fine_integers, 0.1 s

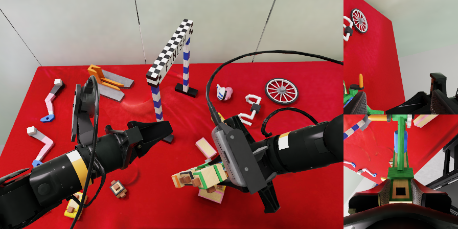R 158 -79 249, 7 61 -79, -87 -35 -35, 31. L 206 35 317, 50 -81 -31, -16 -44 89, 55. Camera 13 -3 693, 52 3 -85, -1 -100 -4
15807,-7896,24932,-21610,13010,3543,3109,20633,3466,31653,19247,1714,6326,5453

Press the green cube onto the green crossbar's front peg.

17743,-8344,26511,-21933,11381,1632,0,17448,1299,29927,18357,-1111,5601,5506
